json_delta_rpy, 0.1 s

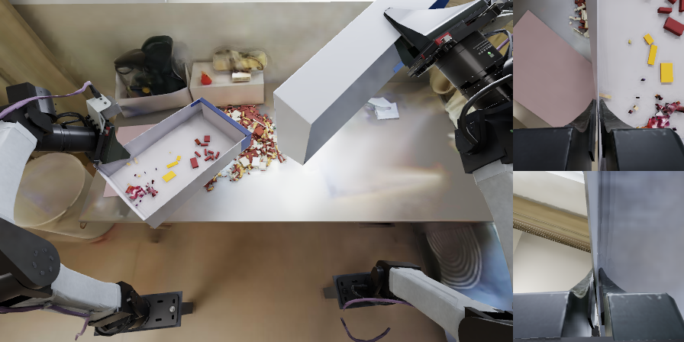R 348 -234 515, 84 48 26, 32 -6 -95, 4. L 372 321 191, 41 -57 -71, -75 -66 10, 4. Camera -1 2 719, 48 -4 -88, -9 -100 -1

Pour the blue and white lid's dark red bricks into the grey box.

{"right": {"position": {"x": 1.4, "y": -1.2, "z": -3.2}, "rotation": {"roll": -2.1, "pitch": 1.1, "yaw": 0.3}, "grip": 0.00}, "left": {"position": {"x": 0.3, "y": 9.8, "z": -2.7}, "rotation": {"roll": 0.1, "pitch": 0.1, "yaw": 1.4}, "grip": 0.00}}
